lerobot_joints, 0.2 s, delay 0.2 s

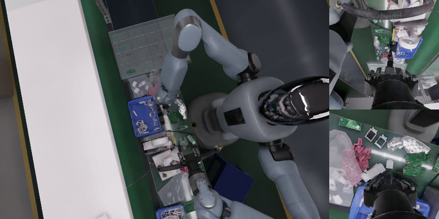R joints -112 -64 48 113 -27 21 -19, 398 -201 47, 9 2 -100, -27 96 0, 23. L joints 80 41 -59 -115 90 -16 -52, 358 50 368, 0 -71 -70, 100 0 0, 45. Camera 436 -23 1200, -4 -13 -99, -96 27 0
{"right_j1.pos": -112.3, "right_j2.pos": -64.1, "right_j3.pos": 48.1, "right_j4.pos": 113.3, "right_j5.pos": -27.2, "right_j6.pos": 21.3, "right_j7.pos": -19.3, "right_grip.pos": 22, "left_j1.pos": 80.3, "left_j2.pos": 40.6, "left_j3.pos": -59.4, "left_j4.pos": -115.0, "left_j5.pos": 89.5, "left_j6.pos": -16.2, "left_j7.pos": -51.6, "left_grip.pos": 44}

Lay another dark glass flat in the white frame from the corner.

{"right_j1.pos": -107.6, "right_j2.pos": -56.2, "right_j3.pos": 42.0, "right_j4.pos": 126.4, "right_j5.pos": -12.8, "right_j6.pos": 5.2, "right_j7.pos": -28.5, "right_grip.pos": 16, "left_j1.pos": 80.3, "left_j2.pos": 40.6, "left_j3.pos": -59.4, "left_j4.pos": -115.0, "left_j5.pos": 89.5, "left_j6.pos": -16.2, "left_j7.pos": -51.6, "left_grip.pos": 43}
